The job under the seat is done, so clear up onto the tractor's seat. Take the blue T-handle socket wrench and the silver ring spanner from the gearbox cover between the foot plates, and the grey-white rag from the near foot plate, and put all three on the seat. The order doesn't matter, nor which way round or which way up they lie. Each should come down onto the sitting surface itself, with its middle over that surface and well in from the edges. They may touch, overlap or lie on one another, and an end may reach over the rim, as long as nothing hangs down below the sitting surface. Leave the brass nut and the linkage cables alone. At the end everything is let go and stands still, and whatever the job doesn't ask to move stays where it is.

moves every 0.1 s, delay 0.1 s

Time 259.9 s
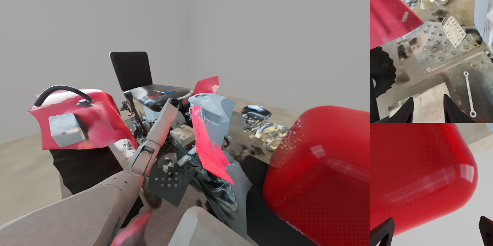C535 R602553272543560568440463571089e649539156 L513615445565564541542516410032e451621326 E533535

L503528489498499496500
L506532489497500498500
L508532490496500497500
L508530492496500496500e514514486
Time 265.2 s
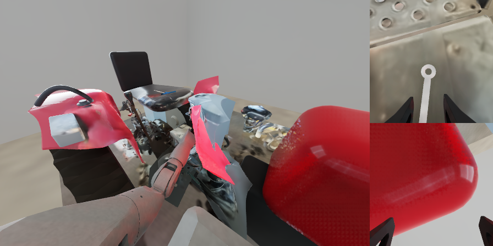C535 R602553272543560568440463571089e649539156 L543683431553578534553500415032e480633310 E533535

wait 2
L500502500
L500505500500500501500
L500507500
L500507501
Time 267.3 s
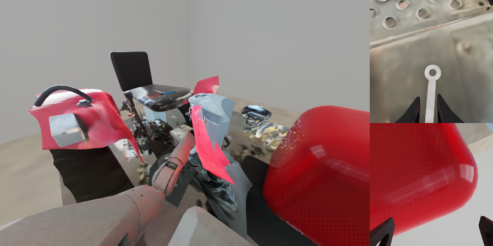C535 R602553272543560568440463571089e649539156 L542686434553577536553503415015e480632312 E533535

L501505496498500500489
L500505496498500500489
L500505496498500500489
L500505496
L500505496
L500504497
L500504497
L500504497
L500504497
L500503498
L500503498
L502493498498501498490
L504482499497501496490
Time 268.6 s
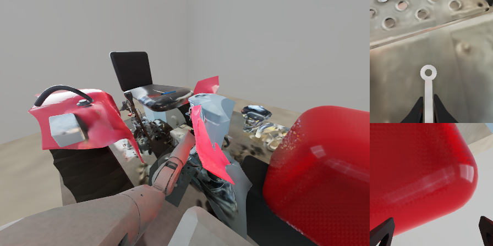C535 R602553272543560568440463571089e649539156 L542686434554577535553502415011e480632312 E533535

L506474501497502493490
L506466508499502490490
L504462512500501490490
L501460515500501492490
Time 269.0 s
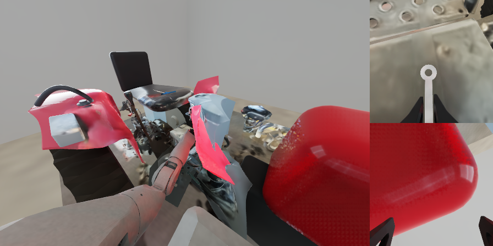C535 R602553272543560568440463571089e649539156 L545683430562574526549489414011e480631312 E533535

L497459515501501493490
L492460515502500494490
L483460511502499494490
L478459508502499493490
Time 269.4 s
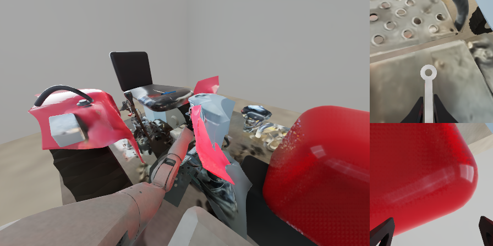C535 R602553272543560568440463571089e649539156 L544672432568569523547482414011e478630315 E533535

L468454507505498493490
L461452506508497495490
L461447510511498497490
L463444515513499499490
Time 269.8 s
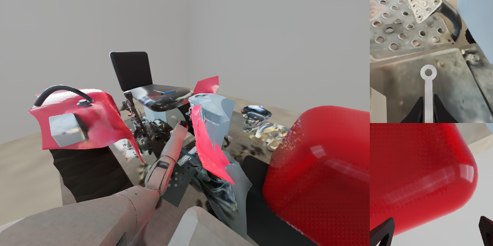C535 R602553272543560568440463571089e649539156 L532657432573563527547481414011e471633313 E533535

L467438521515498500490e488496507
L470433523516498501490e491492510
L477433523515499502490
L484431522514500503490
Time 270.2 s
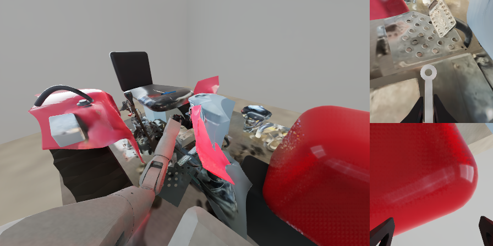C535 R602553272543560568440463571089e649539156 L519639438572559537550494413011e465633314 E533535

L486428524514499504490
L489425523513500504490
L493425520512501504490
L495425518512501505490
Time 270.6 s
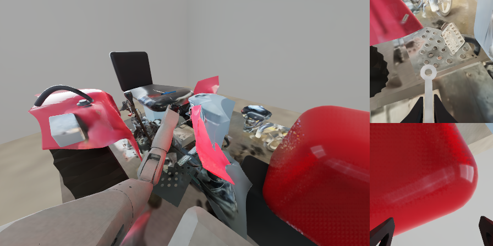C535 R602553272543560568440463571089e649539156 L516618445569558544549509413011e462626322 E533535

L494424518511502504490
L492423517510503504490e501463528
L488423518508502503490e502460529
L487423518507501503490
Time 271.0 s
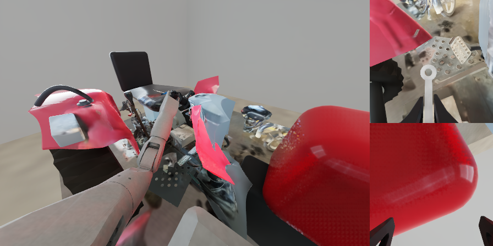C535 R602553272543560568440463571089e649539156 L514594450566558547544520413011e461614331 E533535

L480428519505500503490
L471430523504498503490
L459439527503496503490
L452447529502494502490
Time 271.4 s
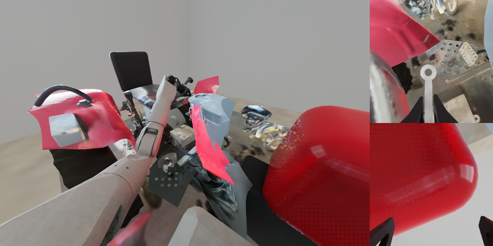C535 R602553272543560568440463571089e649539156 L508574458564561547542523413011e459598341 E533535

L454460525501494501490
L460470521500494501490
L465475518500495501490
L475479512501496501490
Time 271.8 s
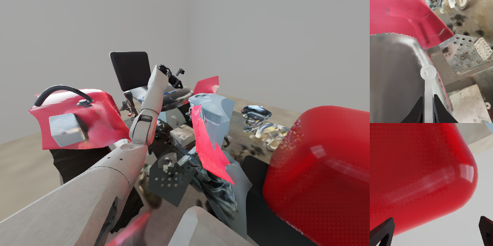C535 R602553272543560568440463571089e649539156 L491563467558564550550521416011e454584347 E533535

L475481512501496500490
L470481514501495500490
L463481517500493500490
L470480512502495500490
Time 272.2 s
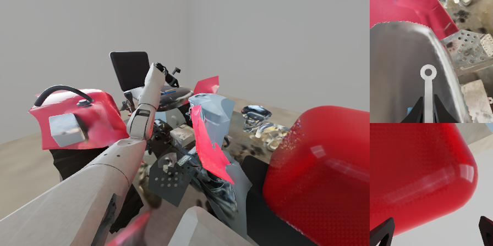C535 R602553272543560568440463571089e649539156 L483563471555567550554518418011e452577349 E533535

L470482512502495500490
L467487514501494500490
L462489517500492500490
L472487512502494500490
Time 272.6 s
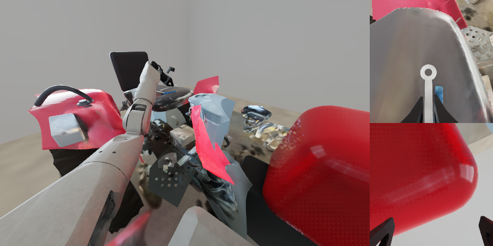C535 R602553272543560568440463571089e649539156 L471562476551569552560515422011e450571350 E533535

L470489511501493500490
L467494512500492499490e498481502
L462498515499490499490
L476493511501493499490
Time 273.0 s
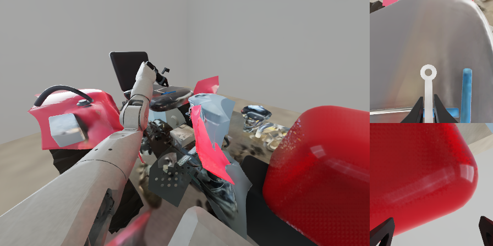C535 R602553272543560568440463571089e649539156 L459565481545571554568512428011e448565351 E533535

L478495507499492498490
L471500508497488498490
L475500507497490499490
L478500506497490499490
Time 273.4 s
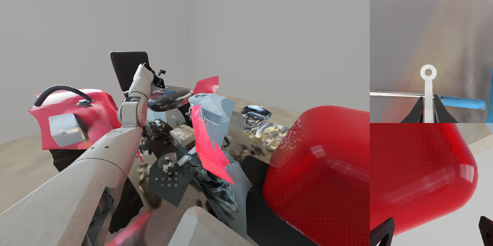C535 R602553272543560568440463571089e649539156 L451570483540574555577505437011e447560351 E533535

L480500505496489499490
L483497505497490499490
L487496504499493499490
L490496503499494499490
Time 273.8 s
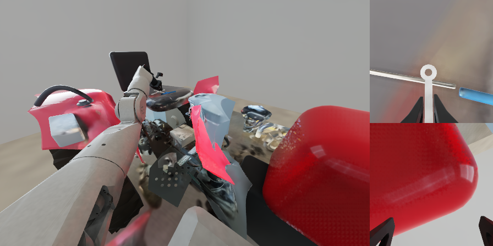C535 R602553272543560568440463571089e649539156 L445574484534578553585499447011e447555351 E533535

L492498503500495500490
L494495503501497500490
L494493503
L495495503
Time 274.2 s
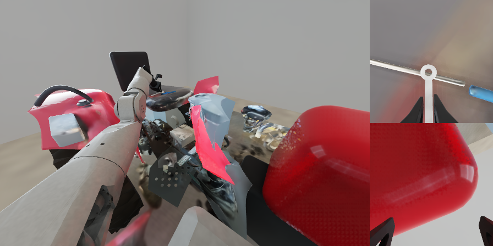C535 R602553272543560568440463571089e649539156 L443577484531579552588497452011e447553351 E533535

L496494503
L496496503
L495495503
L495495503
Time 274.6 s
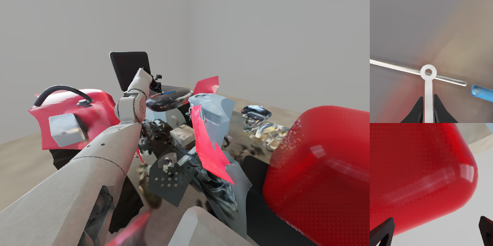C535 R602553272543560568440463571089e649539156 L443579484532579552588496452011e447555351 E533535

L495494503
L495491503
L495492503
L495492503
L495492503
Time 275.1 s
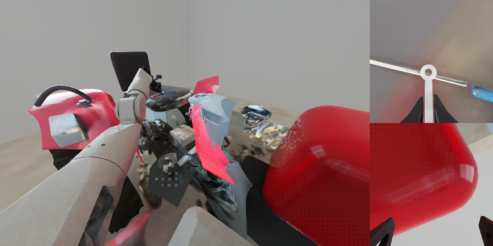C535 R602553272543560568440463571089e649539156 L443579484532579553588497452011e447555351 E533535

L497493502
L498495501
L499496501
L500497501e503496500
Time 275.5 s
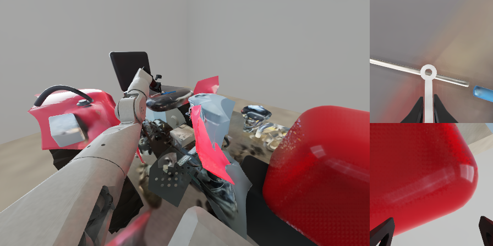C535 R602553272543560568440463571089e649539156 L442578485531579553588497453011e447555351 E533535

hold
L503498500
L504498500
hold
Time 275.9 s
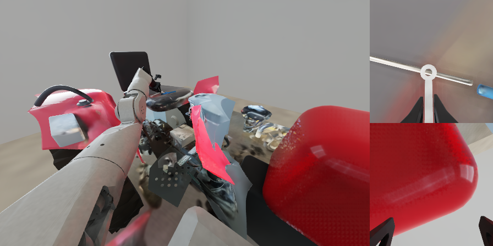C535 R602553272543560568440463571089e649539156 L441578485530579554588498453011e447555351 E533535

hold
hold
hold
hold
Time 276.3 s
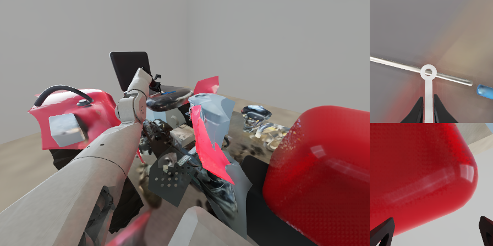C535 R602553272543560568440463571089e649539156 L441578485530578554588498453011e447555351 E533535

L500500500500500500523
L500500500500500500523
L499500500500500500519
hold
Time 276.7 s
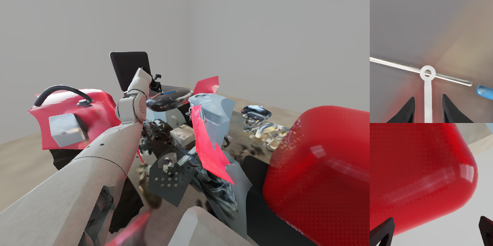C535 R602553272543560568440463571089e649539156 L441578485530578554588498453031e447555351 E533535

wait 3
L500498500
L500495500
L500492500
L500491500
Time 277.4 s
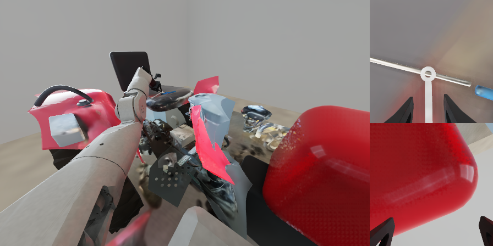C535 R602553272543560568440463571089e649539156 L441576485531578555588498453033e447553351 E533535

L501487500500501500500
L502482500501502500500
L507478498506508500500e500508500
L512480497510513500500
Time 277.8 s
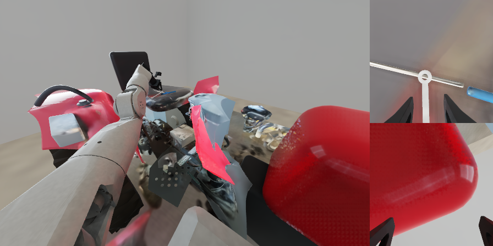C535 R602553272543560568440463571089e649539156 L443571485533577554587499450033e447551351 E533535

L516488493511515501500
L521495489510515502500
L527499485510512502540
L532499482510510501540
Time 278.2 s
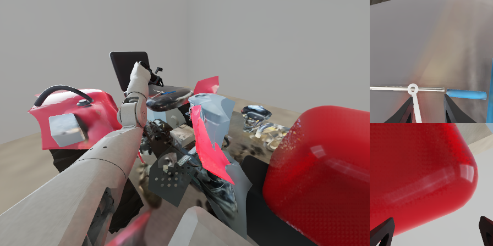C535 R602553272543560568440463571089e649539156 L449563482543569559575509435040e447563351 E533535

L534501481509510501532e512545493
L535507478508509502514e513546491
L535511477507507502505
L535512476506506502500
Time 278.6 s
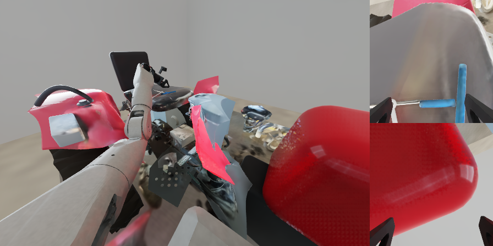C535 R602553272543560568440463571089e649539156 L461561474549561562567519428078e451579348 E533535

L523510484504504501500
L520511483504503501500
L521510477505504501500
L525513472506504502500
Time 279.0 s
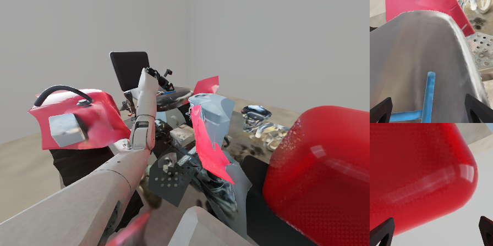C535 R602553272543560568440463571089e649539156 L470563467552557564562526426079e454593344 E533535

L518514481503503501500
L519516480502503501500
L518516475503503502500
L519515469505504503500
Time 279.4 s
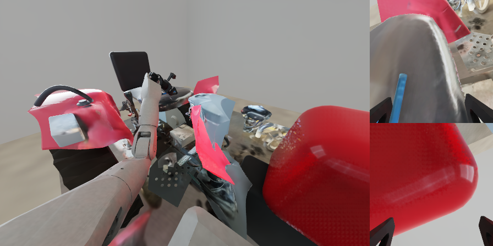C535 R602553272543560568440463571089e649539156 L477567458553555565559532425079e455604338 E533535

L514516479503503502500
L513519479501502502500
L512520474502502502500
L512519472503503502500
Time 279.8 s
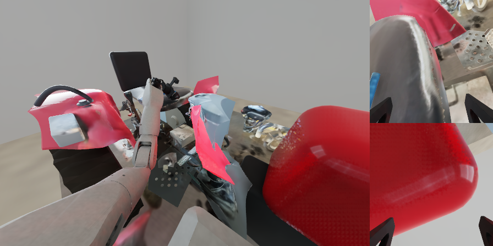C535 R602553272543560568440463571089e649539156 L483572449553553566555537425079e455614331 E533535

L511528473501503503500
L509530474500502504500
L507529475500502504500
L504530476499502504500
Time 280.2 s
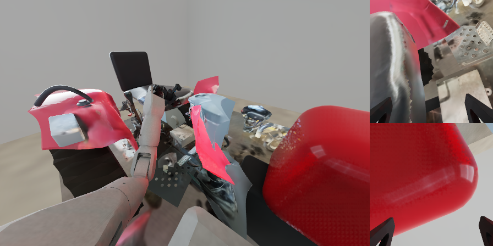C535 R602553272543560568440463571089e649539156 L486581438553554566551541425079e454625323 E533535

L502533477499502504500
L502531479499502503500e498521477
L501534481498501504500e497519478
L501536481497502504500
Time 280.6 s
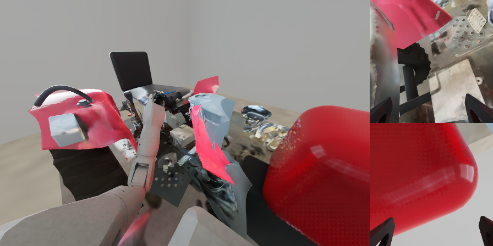C535 R602553272543560568440463571089e649539156 L487592430552557564548543424079e452633314 E533535

L500532483498502504500
L499535484497502504500
L498536485497501504500
L497535486497501504500
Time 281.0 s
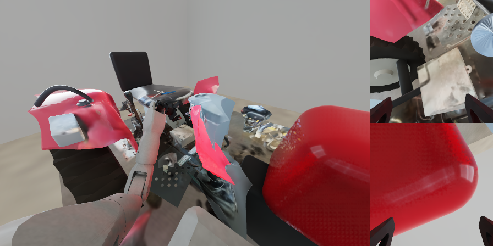C535 R602553272543560568440463571089e649539156 L486605424550561561543544421079e449638307 E533535

L497536486496502505500
L497536487496502505500
L496536487496501505500
L497538487496501506500e483507483
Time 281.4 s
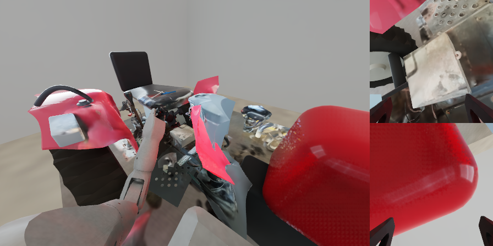C535 R602553272543560568440463571089e649539156 L485618419547567557539542418079e446643300 E533535

L498539487495502506500e482506484
L498536488495502506500
L494533490495501506500
L496535490495501506500
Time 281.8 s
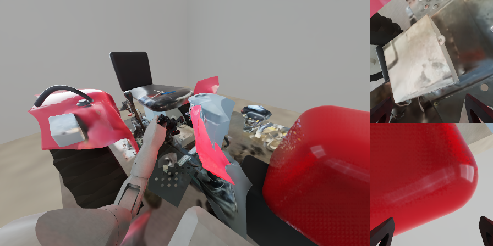C535 R602553272543560568440463571089e649539156 L484632414543574552534540415079e441645294 E533535

L497538489494502507500
L497528492496501505500
L496527492495501505500
L495532492494502506500e485499496
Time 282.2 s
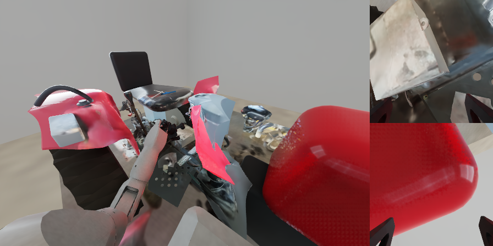C535 R602553272543560568440463571089e649539156 L484644410538580546530537412079e438646290 E533535

L496537490493503507500e483498497
L494528493495501505500
L493527493494501505500
L494532492493502506500
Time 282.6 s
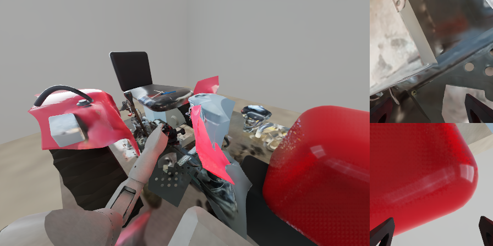C535 R602553272543560568440463571089e649539156 L482656407533586539524532408079e434646289 E533535

L493536491492503507500
L494525495494502505500
L491526494493502505500e486494504
L489530494492503506500e484492506
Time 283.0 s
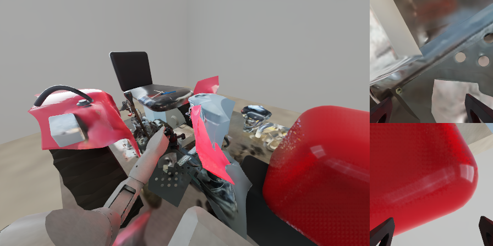C535 R602553272543560568440463571089e649539156 L481667404527592530519525405079e432645290 E533535

L486530494492503506500
L487524496493501505500
L491518496494502503500
L492516496494502503500
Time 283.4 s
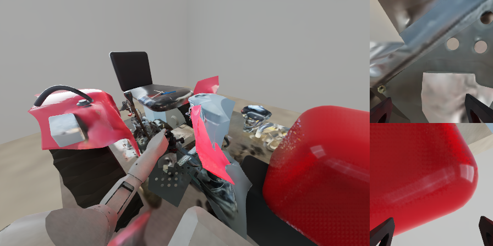C535 R602553272543560568440463571089e649539156 L477678402522596519515516402079e427643292 E533535

L492512498495501502500e488491509
L493508500496501502500e486490509
L491506501497501502500
L491505503498500502500
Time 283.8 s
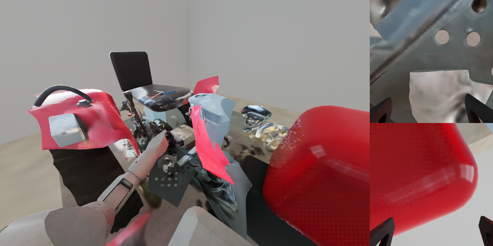C535 R602553272543560568440463571089e649539156 L475683400520597511511509401079e425641294 E533535

L495505500498501501500
L497506499497501501500
L496507498497501502500e490492507
L497504500e488491507
